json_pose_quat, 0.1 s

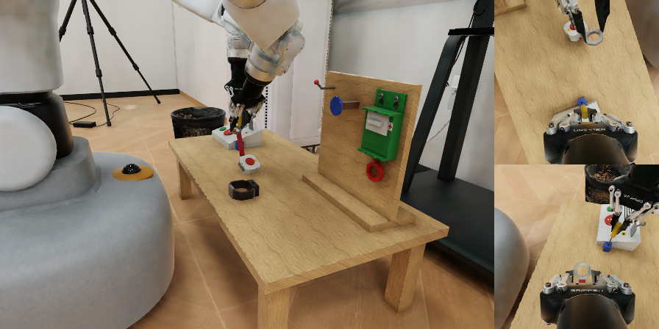R 479 59 335, -9 56 -82, 98 21 4, 32. L 539 186 321, -1 -4 -100, -95 31 0, 13. Camera 162 -740 559, 37 85 -36, 92 -40 0
{"right": {"position": [0.479, 0.059, 0.335], "rotation": [0.221, -0.595, -0.746, -0.201], "gripper": 0.032}, "left": {"position": [0.539, 0.186, 0.321], "rotation": [0.017, 0.588, -0.809, 0.012], "gripper": 0.013}}

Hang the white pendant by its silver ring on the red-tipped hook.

{"right": {"position": [0.486, 0.053, 0.354], "rotation": [0.223, -0.670, -0.653, -0.272], "gripper": 0.021}, "left": {"position": [0.539, 0.186, 0.318], "rotation": [0.016, 0.586, -0.810, 0.013], "gripper": 0.000}}
